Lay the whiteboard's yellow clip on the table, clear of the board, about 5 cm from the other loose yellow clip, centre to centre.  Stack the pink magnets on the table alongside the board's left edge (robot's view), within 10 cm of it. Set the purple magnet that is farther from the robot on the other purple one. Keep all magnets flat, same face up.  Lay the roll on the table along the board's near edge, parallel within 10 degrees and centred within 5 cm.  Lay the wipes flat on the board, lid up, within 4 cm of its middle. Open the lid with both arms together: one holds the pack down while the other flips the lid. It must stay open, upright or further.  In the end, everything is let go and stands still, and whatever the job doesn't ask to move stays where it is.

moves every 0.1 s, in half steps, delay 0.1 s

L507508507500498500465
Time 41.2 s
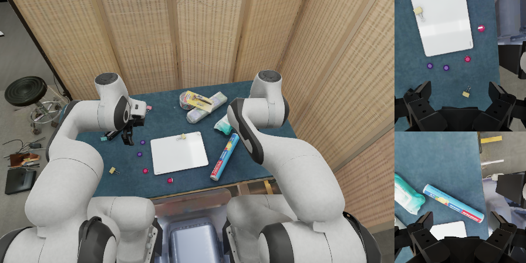C556 R553701385502600503502503400085e554620264 L428703381502600502501502400085e429620261

L514516513500496500465
L533538530500492500468
L545552543500490500477
L561570558498486500486
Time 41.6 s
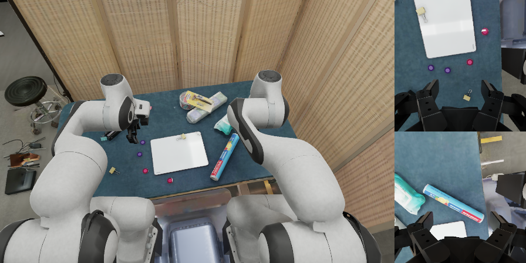C556 R553701385502600503502503400085e554620264 L432707384502600502505502400059e429618266

L566578565498482500500
L571580570500482502500
L571580570500482502500
L571578568498482500500
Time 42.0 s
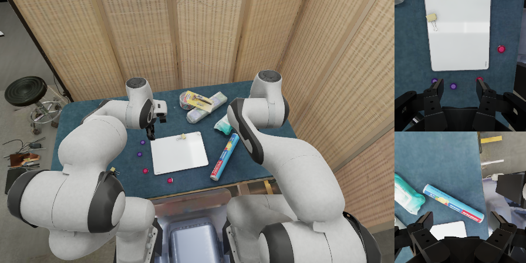C556 R553701385502600503502503400085e554620264 L448726398501600501519501402050e432612291

L569578569498482500500
L571580570500482502500
L571580570500482502500
L569580569500482500500
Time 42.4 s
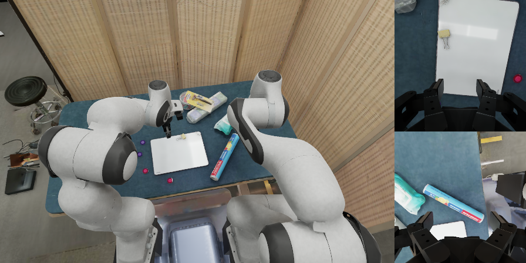C556 R553701385502600503502503400085e554620264 L463743412501600501532500405050e435614317

L567578571500482500500
L559568559500486502500
L554558550498488502500
L530536536500490502500
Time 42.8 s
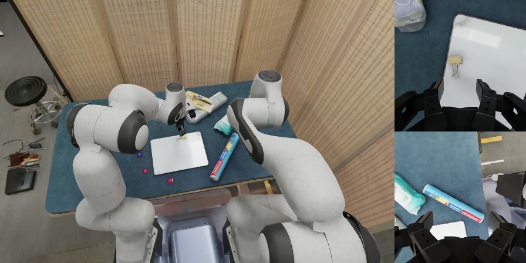C556 R553701385502600503502503400085e554620264 L475757423501600500543500410050e437622337

L518524526
L506508509
L504502503
hold
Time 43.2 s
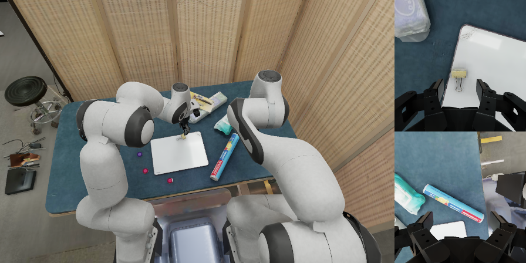C556 R553701385502600503502503400085e554620264 L478760426500600500544500410050e439625342

hold
hold
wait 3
L500512502
L500524502
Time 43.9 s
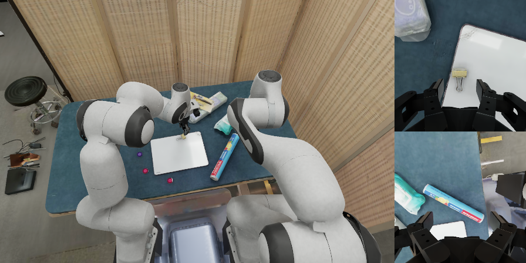C556 R553701385502600503502503400085e554620264 L477760426500600500545500410050e439626344

L500548502
L500562502
L501558504
L501544504
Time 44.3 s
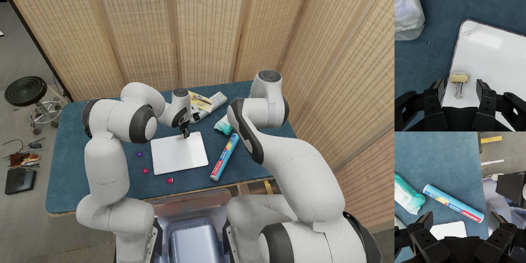C556 R553701385502600503502503400085e554620264 L477772426500600500545500410050e440630348

L499524504
L500518500
L500510502500500500460
L502504502500500500460
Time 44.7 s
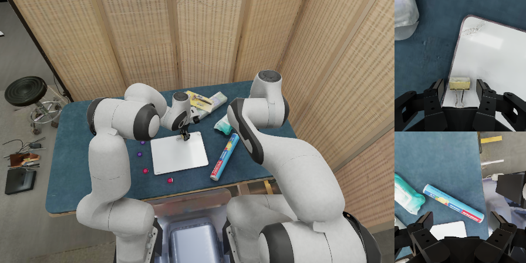C556 R553701385502600503502503400085e554620264 L477776427500600500544500410047e441633352

L502500502500500500460
L500500500500500500463
L500500498500500500471
L500500498500500500471
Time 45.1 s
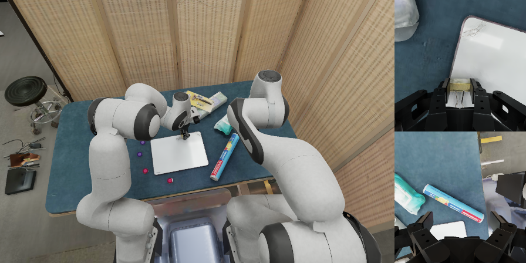C556 R553701385502600503502503400085e554620264 L477776427500600500544500410029e441632351

L500488498500500500471
L500474498
L489440494
L478418488
L433436466498504498490
